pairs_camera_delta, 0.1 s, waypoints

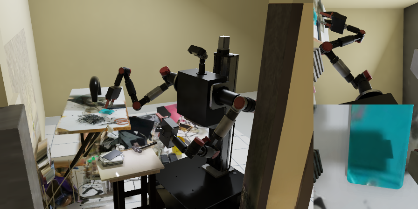R -369 11 2117, -38 89 25, 31 -13 94, 70. L 2 89 1527, -53 -52 67, 14 -83 -53, 70. Base. Head -12 53. Camera 904, 0 -94 -34

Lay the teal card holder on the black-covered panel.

R: position x=+4 y=-8 z=+22 rotation rx=+0.3 ry=+2.7 rz=+1.7 | L: position x=+0 y=+0 z=+0 rotation rx=-0.4 ry=+0.2 rz=-0.1 | base forward=+0 left=+0 turn_left=-0.3 | head pan=+0.1 tilt=+0.0
